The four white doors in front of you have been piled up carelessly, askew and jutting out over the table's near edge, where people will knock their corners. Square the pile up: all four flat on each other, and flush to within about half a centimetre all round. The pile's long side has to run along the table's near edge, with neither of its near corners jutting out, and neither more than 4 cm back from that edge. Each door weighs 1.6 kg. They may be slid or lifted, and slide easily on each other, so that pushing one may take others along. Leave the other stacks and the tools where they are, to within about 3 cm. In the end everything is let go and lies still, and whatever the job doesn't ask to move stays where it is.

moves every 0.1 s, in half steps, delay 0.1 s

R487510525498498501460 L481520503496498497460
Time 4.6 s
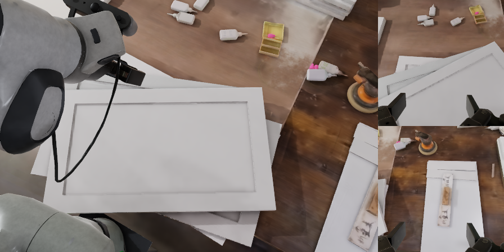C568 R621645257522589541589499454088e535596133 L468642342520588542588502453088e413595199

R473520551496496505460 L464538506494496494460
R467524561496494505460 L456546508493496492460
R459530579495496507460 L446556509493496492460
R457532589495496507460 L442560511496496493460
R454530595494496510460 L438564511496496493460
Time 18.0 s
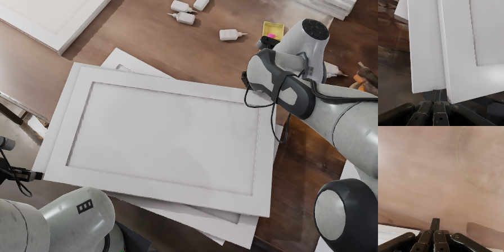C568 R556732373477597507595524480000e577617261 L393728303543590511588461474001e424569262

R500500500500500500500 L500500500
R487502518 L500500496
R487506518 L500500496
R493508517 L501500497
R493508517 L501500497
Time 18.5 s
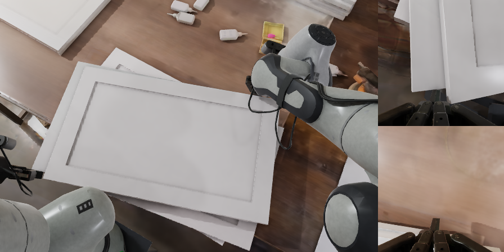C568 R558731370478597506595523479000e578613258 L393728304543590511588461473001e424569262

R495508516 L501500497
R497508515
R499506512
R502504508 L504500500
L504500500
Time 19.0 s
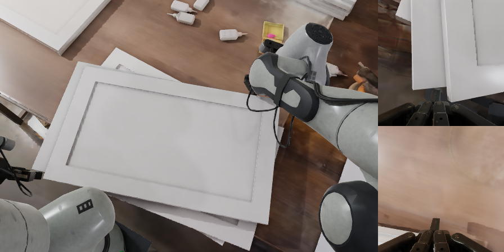C568 R557732372478597507595523480000e577615259 L393728303543590512588461474001e424569262

hold
R499496498
R498496496
R498496496
R497496495
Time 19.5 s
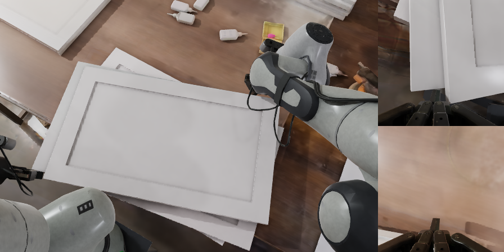C568 R558733372478597507595523479000e577616260 L394728304543589511588460474001e424569262

R497496495
R498498496 L495500487490506503500
R498498496 L491502475480510509500
R500500496497504499500 L494514476481512508500
R502504495496510500500 L498524488489510506500
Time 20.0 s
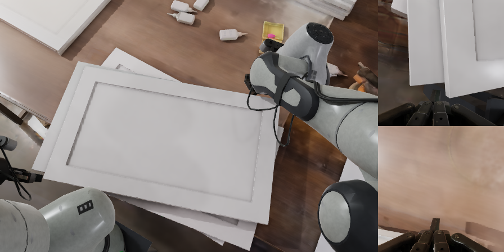C568 R557733372477597507595524479000e577616260 L393728301542590505588460474001e424569262

R503506496493514499500 L504538498497510504500
R505508497492518498500 L505552497497512504500
R506510499491520496500 L506556503496512502500
R504510503491522496500 L507558510498514501500
R503512505491522496500 L506548524498512501500
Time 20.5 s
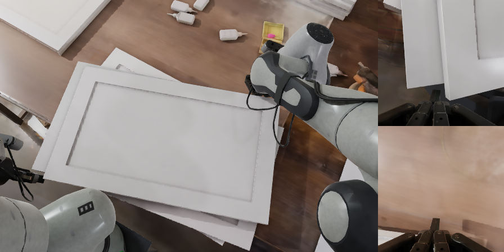C568 R558733371477597504594523473000e577616260 L395731301541591502588461472001e424570265

R504514507492522498500 L506538540497510499500
R503514505492518498500 L504530554498510501500
R501514506495512498500 L504526566498512501500
R501514506497510499500 L507522580501512502500
R498512505497508499500 L510520590502512504500
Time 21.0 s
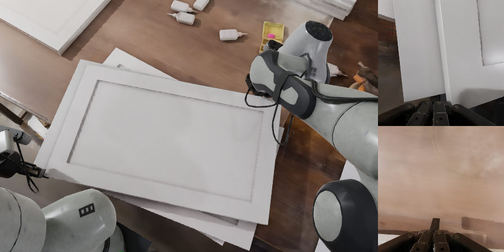C568 R559734371479598503592521466000e576616260 L396734306540591498586461467001e422571272

R499512507497508499500 L512518598502512504500
R498510505 L517518602501512502500
R498508505 L518518604501512502500
R500504504 L519520603501512502500
L521520602501512502500
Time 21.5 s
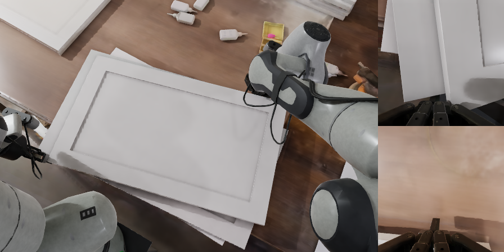C568 R558735371479598502590521462000e576618261 L397734318538593496584464460001e422572277

L524520603500510500500
R500500500 L500500500500500500500
L500500500
L501502490
L501502490
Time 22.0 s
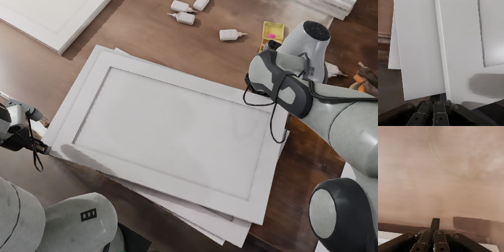C568 R558735372479598502590521462000e575619261 L397734323536593496584465459001e423573279

L504502491
L505502493
L505502493
R499500489499502498500 L492498481
R497500481496502497500 L479494473
R494500460493504492500 L454486461495486503500
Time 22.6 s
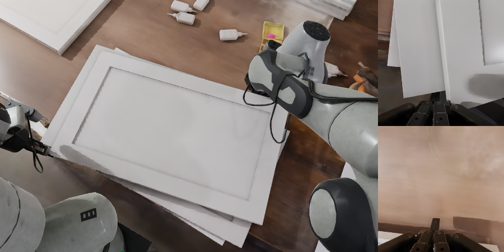C568 R558735372479598502590520461000e575618261 L396734321536593495584465460001e422573279

R491500437489506488500 L434478454490472507500
R487500414487506484500 L417474472485460510500
R486500394484506484500 L411472496485454510500
R488496402486504487500 L433478511489468508500
R492494405486504487500 L431484528489470508500
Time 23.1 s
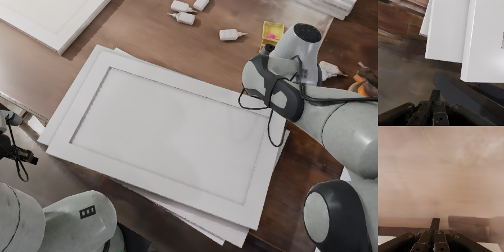C568 R557736367484599499589514457000e572616260 L385731316533594496592467479001e421572275

R496492409489504488500 L425488538488470507500
R500492416489504488500 L426492540488470507500
R498492412491504491500 L428498555484466509500
R494492410493506495500 L431506567481462508500
R495490419494504497500 L449516557483472507500
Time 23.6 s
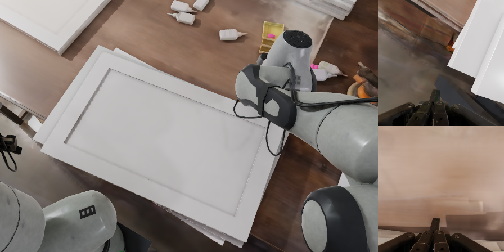C568 R555736358489599495588507453000e570610258 L374725323529596499596471502001e421572275

R492490418495504498500 L470522571483474507500
R490490414493504499500 L488526584483472507500
R488490411491504500500 L498526590483472507500
R485482410491504500500 L508526598484468509500
R482474412491502500500 L514526602484462509500
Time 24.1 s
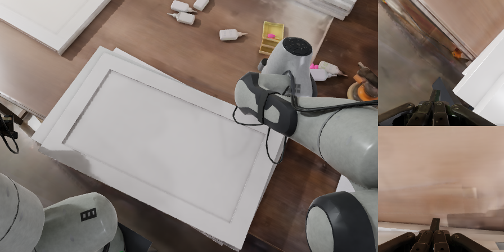C568 R555736354490599495587506451000e569606255 L371724335525597498594476524001e420574281

R480474417491500500500 L510528581486470508500
R478462414492500502500 L510528577487466509500
R477452410492500502500 L508528573487460509500
R476442409494500501500 L501528556490470507500
R475434407494500501500 L495528541494482506500
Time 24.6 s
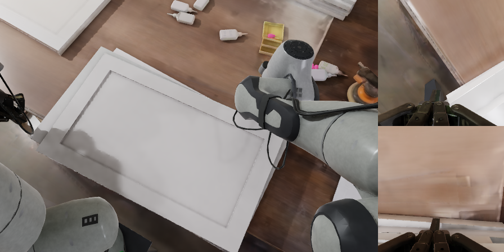C568 R555733349491599495586506450000e569601252 L375724347521598496587483547001e422576286

R474430405494500501500 L489530526496494505500
R473430408 L487530518
R474420414 L488528516
R475412425 L488528516
R504428418499510503500 L490526515
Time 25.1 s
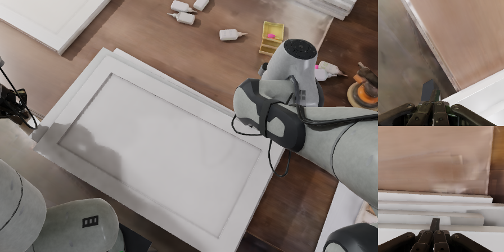C568 R552721339491599492587504450000e568591243 L374724350520598496584485552001e422577289

R533446414501520502500 L495522512
R560466404500526500500 L500516509
R561480415500524500500 L503508505
R564482417503526501500 L504498503
R562478421504528500500 L504494500
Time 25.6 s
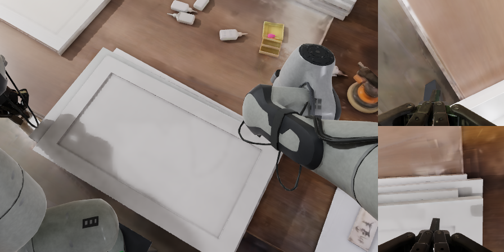C568 R557715329491599491581502442000e568583234 L373728352519598494585487552001e421579293

R562474421504528500500 L504490498
R555472425504526500500 L503492496
R545470432507522501500 L503492496
R537470442507518501500 L503492496
R530474450507516501500 L503492496
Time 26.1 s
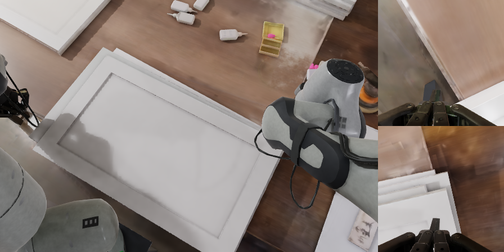C568 R568712319491599492571501430000e570578226 L373728352519598494584487552001e421579293

R526476456505514502500 L503492496
R523480463505512502500 L504492495
R520482466505510502500 L503494494
R519484467505510502500 L505496493
R517484468505508502500 L504500491
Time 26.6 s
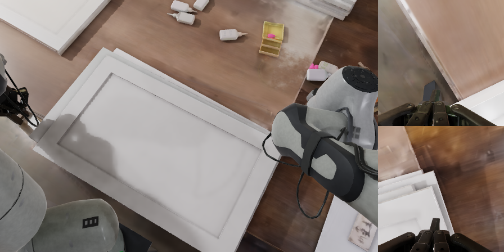C568 R571710315491599493567501426000e570575221 L373727352519598495584487552001e422579293

R517484468504508500500 L503500494
R514486472504508500500 L503500496
R511486474504506500500
R508488477505504502500
R506490478505504502500
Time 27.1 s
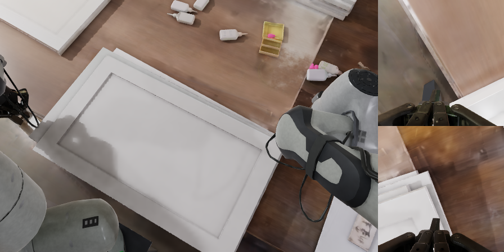C568 R573709313491599493565501424000e570574219 L374727351519598495584486552001e422578292

R507490480505502502500
R506492481505502502500
R505492484
R502492487
R498496492
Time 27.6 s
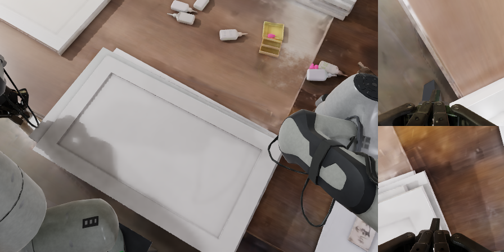C568 R574708311490599494563502423000e570574217 L374727351519598495584486552001e422578292

R496498497
R496502502
R498504505
R499504507
R501504506
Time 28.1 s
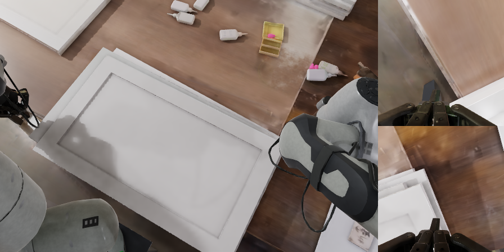C568 R574707310490599496564503423000e570573214 L374727351519598495584486552001e422578292

R501504506
R501504506
R501504506
R499504507
R492510477499514498500 L502502508498494501500
R484516450499528498500 L507502517497488504500
R483516443499530498500 L508504519497488504500
R480514420498534496500 L512504526497484504500
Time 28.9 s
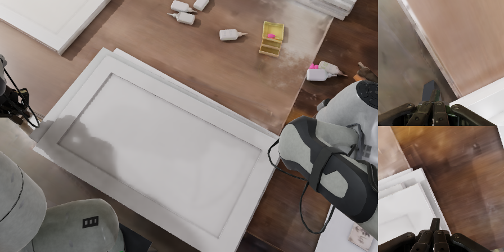C568 R573710307489599496558503419000e570572213 L375727352519598495584486553001e422578292

R476506406500536496500 L514506531496482505500
R474500398500538496500 L514508534497480506500
R471498391503540496500 L516510539497480506500
R470500386503542496500 L516514542495478507500
R471500393503538496500 L514516543495478507500
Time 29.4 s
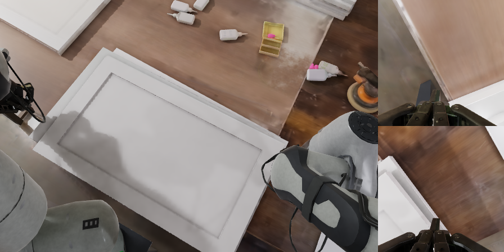C568 R569714293489599496540501408000e568570207 L378726356519598495579488560001e423579293

R472514397503542496500 L514518547495478507500
R473526403503548496500 L514522551496476509500
R479522427503538496500 L508526544495480507500
R484536445501540497500 L509530545495478507500
R487544464501544497500 L510532547493476508500
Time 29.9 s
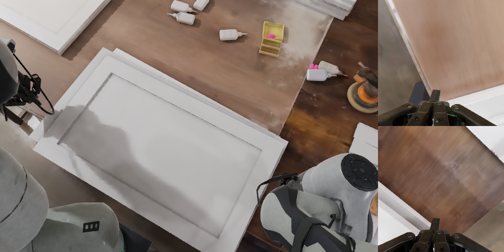C568 R566719280490599499519501402000e566569200 L382725362517598495574490567001e425579294

R486550478501550497500 L510532552494474510500
R482556487499554498500 L513530554494472510500
R477552494497554499500 L512530552494472510500
R475546500496556500500 L511530549494472510500
R472538504496556500500 L506530545496472509500
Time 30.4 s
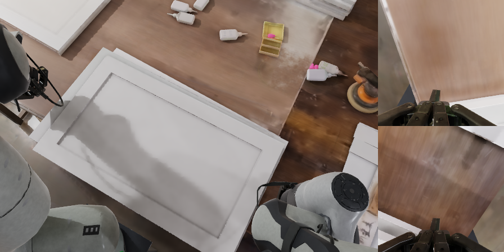C568 R565727277491600503490502401000e566570205 L386726368515599495565494576001e427581298

R470530507498556501500 L504530541497472511500
R462524514499554503500 L502528538497472511500
R458522518499554503500 L502528538494472510500
R454522520501540506500 L501528527495478507500
R452522521502524508500 L499528519496484505500
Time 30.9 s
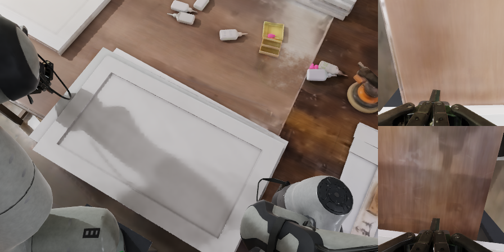C568 R561732279491599505458501409000e565572212 L389727373512599495555497584001e429582300

R456518519502512508500 L495528512496490505500
R462512518 L493526508496492505500
R469508519 L491524509497492504500
R463504524 L492522511497492504500
R456502528 L492522511497492504500
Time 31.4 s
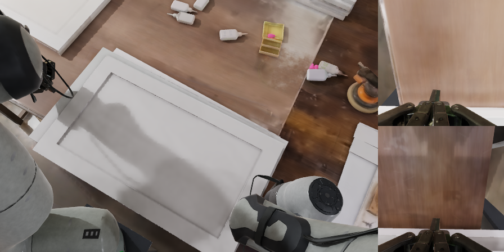C568 R556734280488599507450500413000e564573216 L390728374512599495553498585001e429583302

R447500533 L492522511497492504500
R437500539 L494520510497494504500
R426500544 L496516509
R417500549 L498510508
R409498551 L497504504
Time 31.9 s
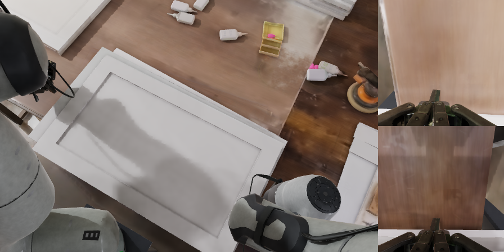C568 R555735281488599506450499413000e564574218 L389731375511599493550501586001e430585304

R406498553 L509498491
R406496553 L521494480
R418496546 L531492469
R432494539 L540492460
R443494533 L548490454
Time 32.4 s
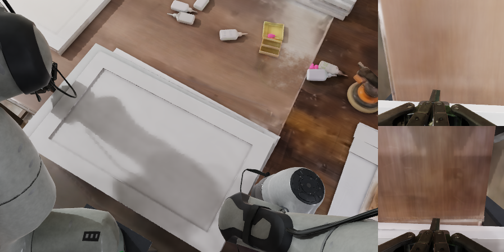C568 R548735285488599506450499413000e562575220 L389732376509599494550501587001e431585305

R446492531 L560488443
R446492531 L571486434499500494500
R446492531 L580486425495500491500
R446492531 L589486417494500489500
R446492531 L596486416493502490500
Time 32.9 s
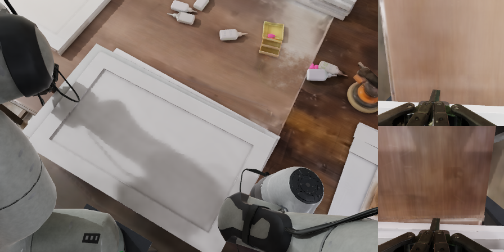C568 R548735285488599506450499413000e562575220 L390732374506600497549500587001e432584304

R445492530 L595488419493502490500
R445492530 L599488419492504489500
R445492530 L601490418491504487500
R445492530 L603490417491504487500
R445492530 L601490418491504487500
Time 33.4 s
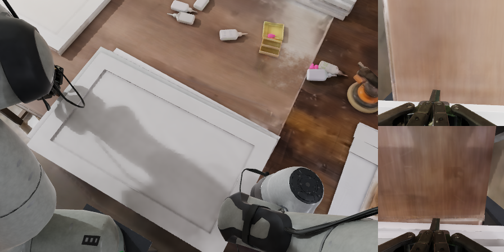C568 R548735285488599506450499413000e562575220 L395732371505600498548499588001e433582301

R445492530 L604490419489504488500
R470490516 L571490441489504488500
R495486503 L539490463490504490500
R518482488 L508488485490504490500
R524482485 L502488487490504490500
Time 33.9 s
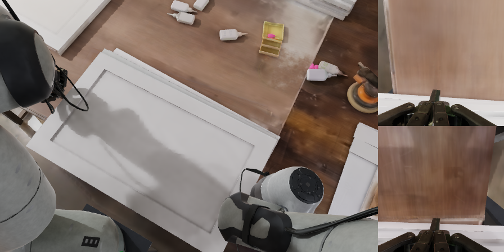C568 R548735285488599506450499413000e562575220 L398732369506600498548499588001e434581299

R534466470503486496500 L473486487494518489500
R535450456501474490500 L444484489499532489500
R526450452501474490500 L444488489501532493500
R509434436501472488500 L438492474501534493500
R495424423501470488500 L442496463503538494500
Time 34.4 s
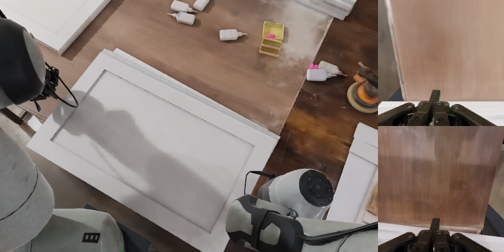C568 R553733283489599506459502409000e564573215 L391729369510599496555498583001e431581299

R488424418501472488500 L447500456503538494500
R469424414502472487500 L450500441503540494500
R454428411501472486500 L456498426503540494500
R445434411501472486500 L461498416503540494500
R435450417501472486500 L467494409505540493500
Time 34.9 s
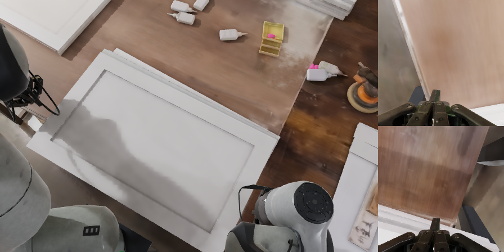C568 R547722272494600504480503402000e561569195 L378731360511599496572495570001e425581297

R430462426501472486500 L469488405506540494500
R425474434501474486500 L472482406509540495500
R447482449501482488500 L487478425507530496500
R447488453501482488500 L487474425509530495500
R443490454500480487500 L486474423510534497500
